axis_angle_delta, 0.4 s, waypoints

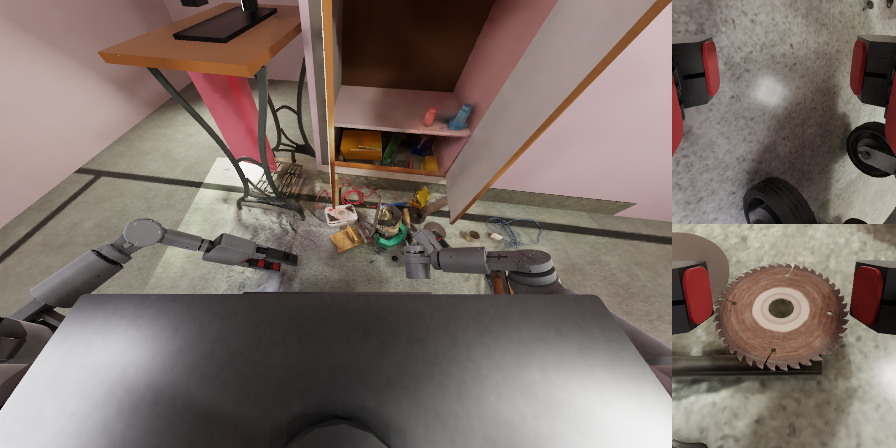R 553 -563 50, 31 -68 -67, -91 -42 0, 88. L 427 223 158, 6 -69 -73, -6 -73 68, 106. Base. Camera 139 1 931, 54 0 -84, 0 -100 0

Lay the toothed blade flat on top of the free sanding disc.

right position: 1.9 1.1 -1.0; rotation: 0.30 -0.22 0.93 7.6; gripper: 6.8
left position: 0.0 0.0 0.0; rotation: -0.58 -0.72 -0.38 0.1
base: 0.0 0.0 0.0
